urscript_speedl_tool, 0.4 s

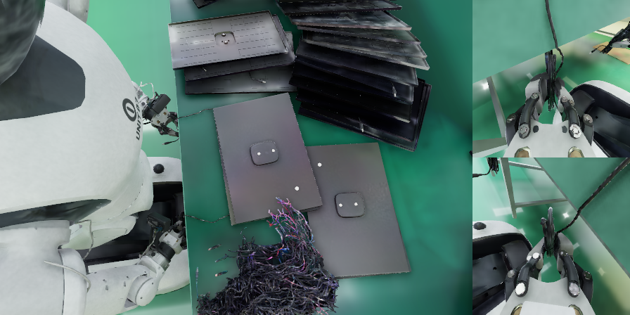R -149 983 140, 52 31 80, 84 -35 -41, 11. L -193 972 445, 83 14 -53, -54 0 -84, 11. Camera 867, 0 94 34, 100 0 0

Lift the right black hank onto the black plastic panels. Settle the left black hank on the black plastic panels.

speedl(in_tool([-0.001, -0.001, -0.002, 0.00, 0.01, 0.00]), a=5) # right
rq_move(255) # right
speedl(in_tool([0.001, 0.000, 0.001, 0.00, 0.00, 0.01]), a=5) # left
rq_move(255) # left
